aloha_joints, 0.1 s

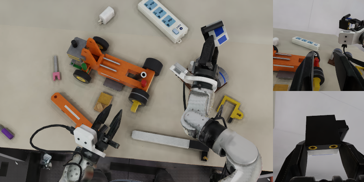R joints -75 -41 88 9 -10 67 -20, 462 -142 196, 98 -9 17, -13 39 91, 40. L joints 21 18 -13 -51 -27 16 3, 256 77 164, 94 -34 8, -35 -91 22, 26. Camera 60 -6 935, 32 5 -95, 15 -99 0
[0.360, 0.309, -0.220, -0.893, -0.467, 0.285, 0.061, 0.32, -1.304, -0.708, 1.536, 0.152, -0.166, 1.162, -0.354, 0.49]

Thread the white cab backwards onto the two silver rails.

[0.355, 0.335, -0.231, -0.885, -0.490, 0.263, 0.082, 0.31, -1.386, -0.688, 1.742, 0.191, -0.337, 1.209, -0.397, 0.30]
